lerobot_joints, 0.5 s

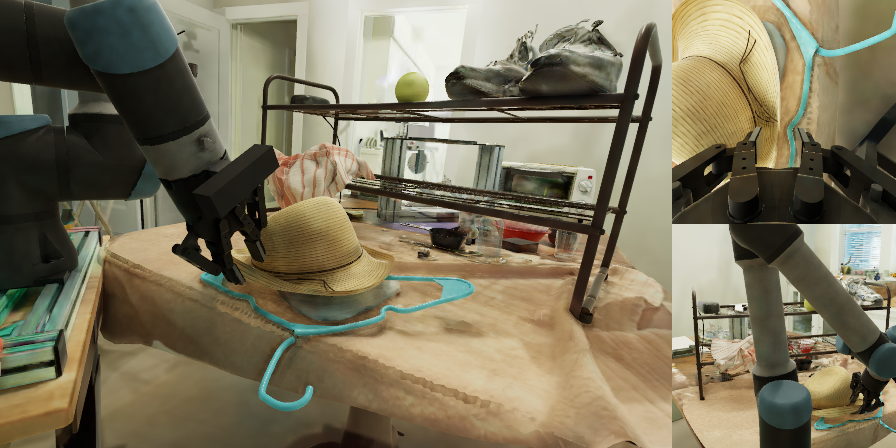R joints -260 -97 144 -125 -62 -24, 293 -222 68, 44 26 -86, -74 -43 -51, 36. Camera 183 -666 232, 47 85 -23, 88 -46 8
{"j1.pos": -260.5, "j2.pos": -96.8, "j3.pos": 144.1, "j4.pos": -125.1, "j5.pos": -61.6, "j6.pos": -23.6, "grip.pos": 42}

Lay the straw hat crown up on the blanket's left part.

{"j1.pos": -259.4, "j2.pos": -95.1, "j3.pos": 144.9, "j4.pos": -128.2, "j5.pos": -61.4, "j6.pos": -22.4, "grip.pos": 42}
